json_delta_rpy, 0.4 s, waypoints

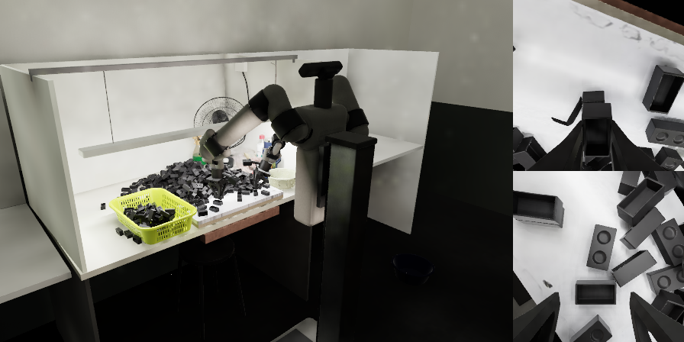R 478 -119 49, 23 35 -91, 84 -54 1, 58. L 494 88 49, -1 0 -100, -35 94 1, 21. Camera -848 990 753, 72 -60 -34, -64 -77 0

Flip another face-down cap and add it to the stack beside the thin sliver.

{"right": {"position": {"x": 0.7, "y": -1.2, "z": -8.4}, "rotation": {"roll": 0.2, "pitch": -0.2, "yaw": -0.1}}, "left": {"position": {"x": 4.2, "y": -0.5, "z": -3.6}, "rotation": {"roll": 0.2, "pitch": 0.0, "yaw": 0.9}, "grip": 0.17}}
